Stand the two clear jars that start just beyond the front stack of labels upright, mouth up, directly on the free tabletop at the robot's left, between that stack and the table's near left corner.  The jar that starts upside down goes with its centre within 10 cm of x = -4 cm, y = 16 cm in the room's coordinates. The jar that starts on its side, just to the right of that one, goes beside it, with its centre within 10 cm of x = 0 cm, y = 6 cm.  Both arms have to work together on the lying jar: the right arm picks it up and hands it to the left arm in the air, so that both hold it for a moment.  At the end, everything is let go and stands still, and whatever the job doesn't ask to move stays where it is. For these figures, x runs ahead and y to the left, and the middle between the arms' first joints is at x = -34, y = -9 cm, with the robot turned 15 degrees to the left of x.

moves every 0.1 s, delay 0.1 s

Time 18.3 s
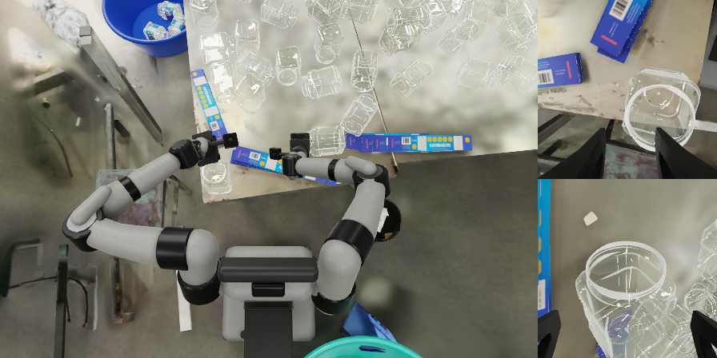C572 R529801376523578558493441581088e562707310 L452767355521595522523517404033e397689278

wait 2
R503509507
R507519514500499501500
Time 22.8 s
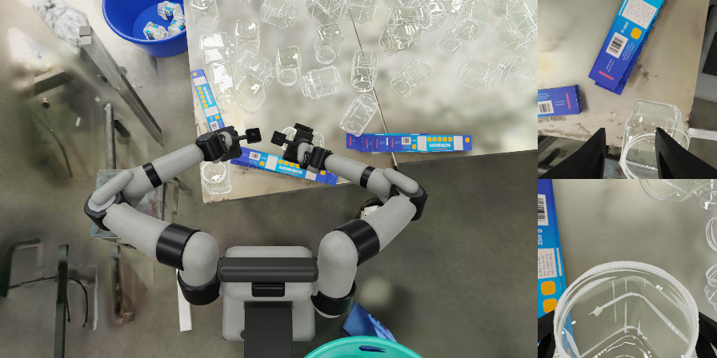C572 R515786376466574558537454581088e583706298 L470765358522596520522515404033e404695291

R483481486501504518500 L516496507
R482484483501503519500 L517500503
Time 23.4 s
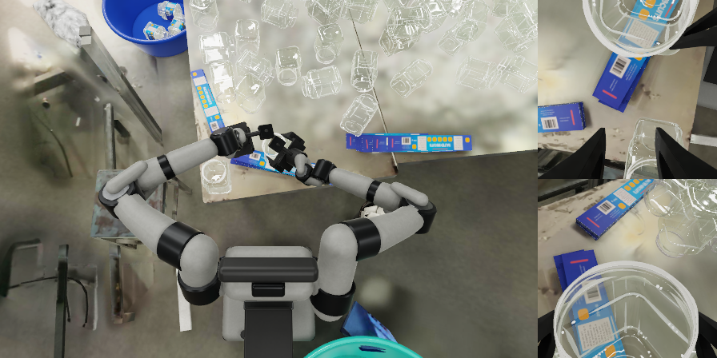C572 R500776365441553560556474579088e589712290 L480764361521596520522516404033e410698298

R489499485499502511500 L511500503
R492498490500502509500 L508499503
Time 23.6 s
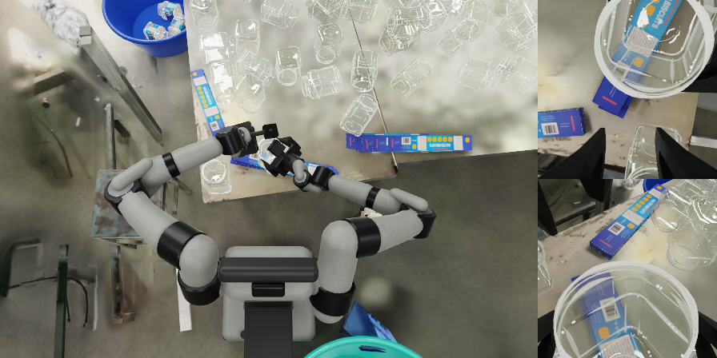C572 R496775361435547560560481578088e590716288 L483764361521596520522516404033e411699300

R493497491500502508500 L506499504
R492498489500502508500 L507499504
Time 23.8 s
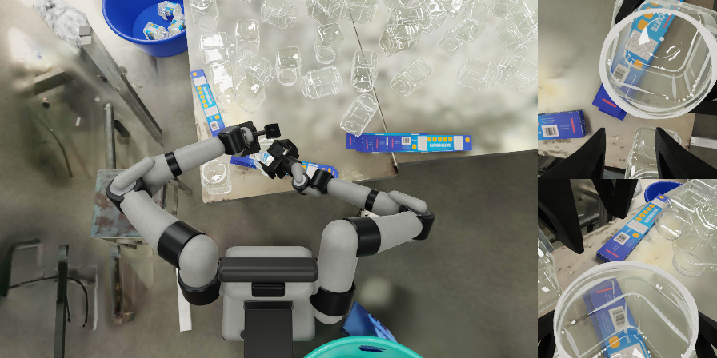C572 R494774359433542561561485577088e590718288 L484765361521596520522516404033e412699301

R495498492500502506500e502515491 L506499504
R496500493500501505500e503515491 L505499504
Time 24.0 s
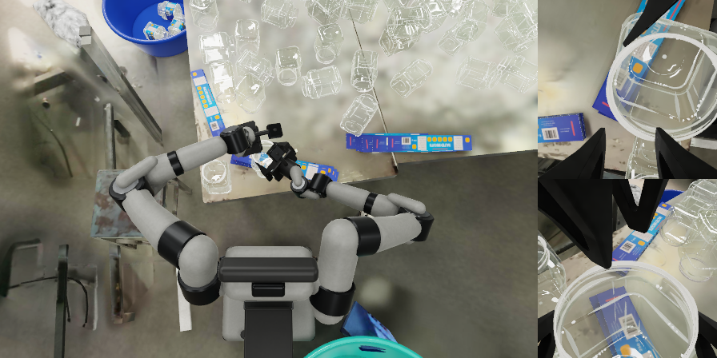C572 R492774357431538562563489577088e590720286 L486765362521596520522516404033e414700302

R498501494500501505500 L504498504
R500502495500501505500 L503498504
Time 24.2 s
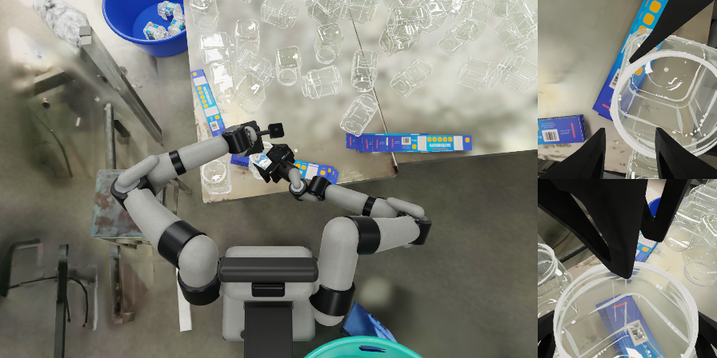C572 R490773356430534562564492576088e590724285 L487765362521596520522516404033e414700303

R500501496500501505500 L502498504
R500501497500500505500 L501498504
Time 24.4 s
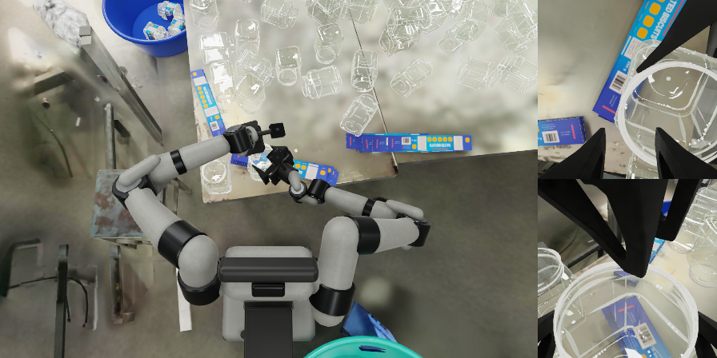C572 R489773355429531563565495576088e590725284 L487765362521596520522516404033e415700303

R500501497500500505500e502513490 L501498504
R501501497500501504500e502515488 L501498504
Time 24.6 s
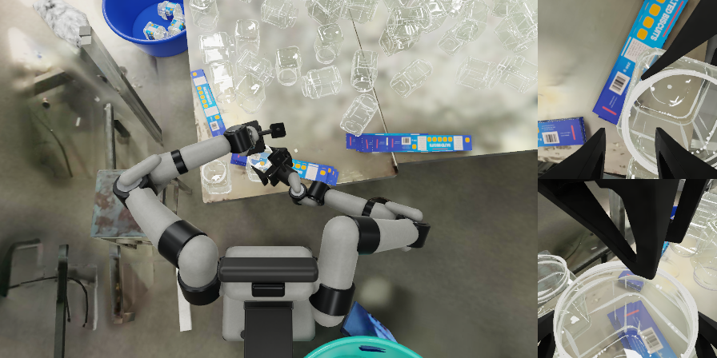C572 R489773354428528563565498576088e590727283 L488765362521596520522516404033e415700303

R500502495 L501498504
R500504496 L500498503e501495500
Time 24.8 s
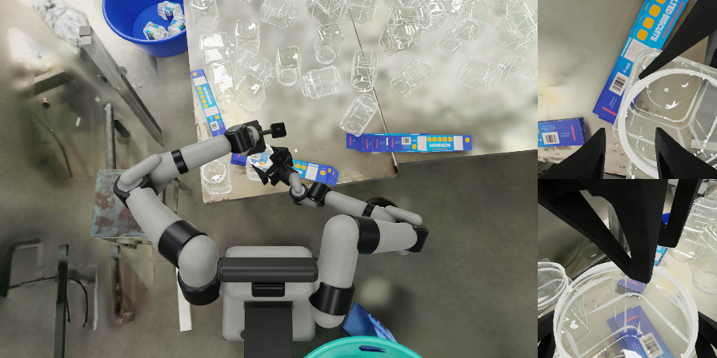C572 R489773354427525564566501575088e591730281 L488765362521596520522516404033e415700304

R502502500 L499498503e500495499
R502501501 L499498503
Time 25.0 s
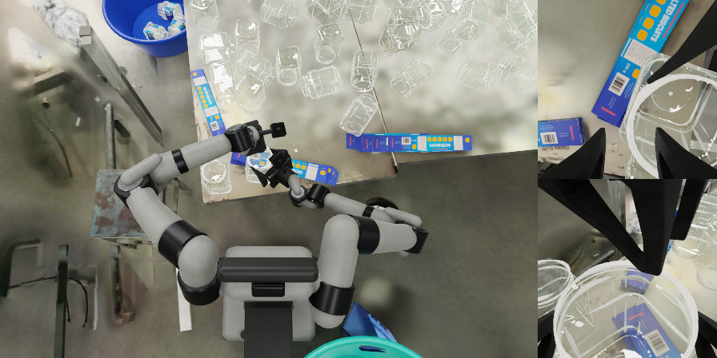C572 R489773353427525564566502575088e591731280 L488765362521596520523515404033e416700304

R502501501 L501499502
hold
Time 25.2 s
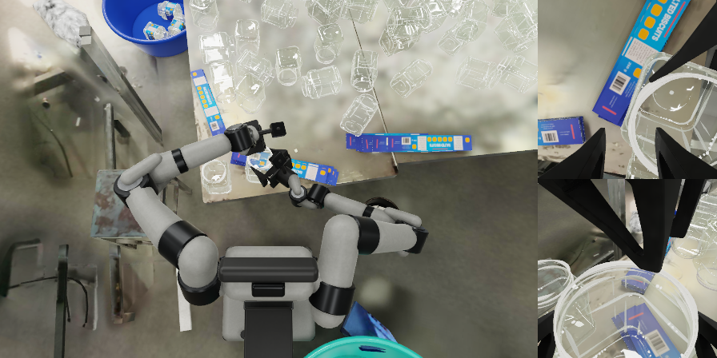C572 R489773353427525564566501575088e591731280 L488765363521596520523516404033e416700304

R502501501
hold
hold
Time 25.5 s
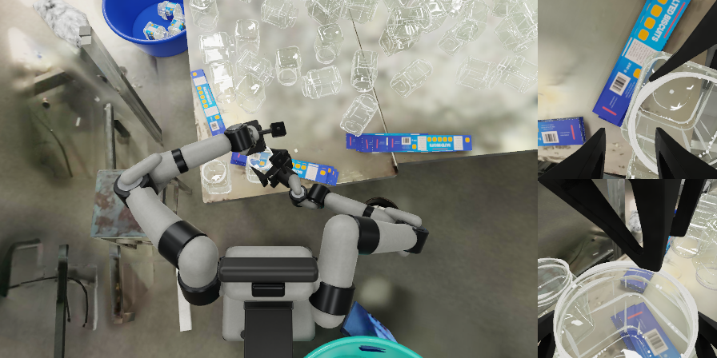C572 R489774353427526564566501575088e591730280 L488765363521596521523516404033e416700304

hold
hold
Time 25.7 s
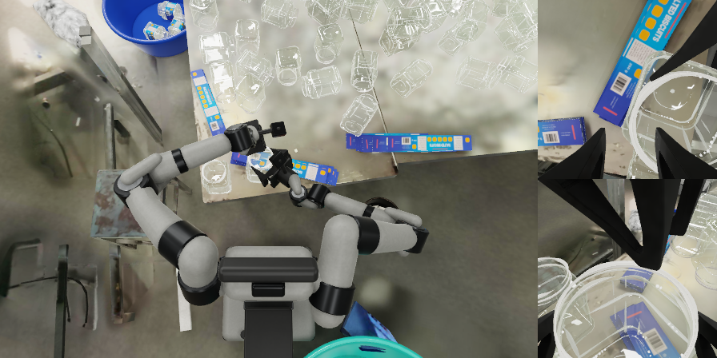C572 R489774353427526564566501575088e591730280 L488765363521595521523516404033e416700304

L500507501
L500513502499501501500
L499512501
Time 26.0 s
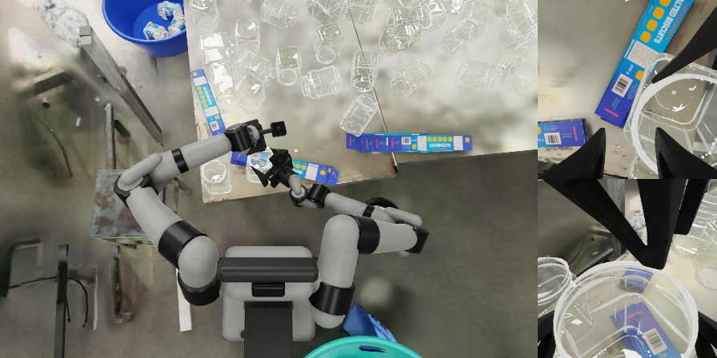C572 R489774353427526564566501575088e591730280 L488765364521595522523517404033e416700304

L499512499
L500510499
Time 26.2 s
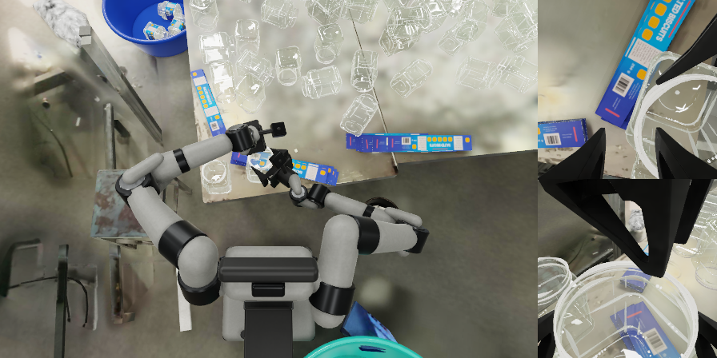C572 R489774353427526564566501575088e591730280 L488767364521595521522517404033e416700304

L499512498497500500500
L498512498
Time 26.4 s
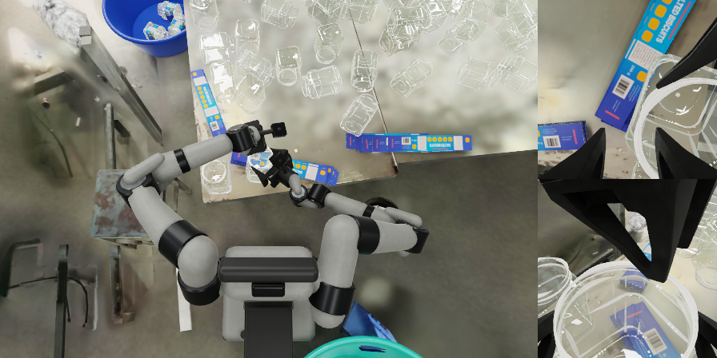C572 R489774353427526564566501575088e591730280 L488768364521595521522517404033e417701304

L499509499
L500509498498500501494
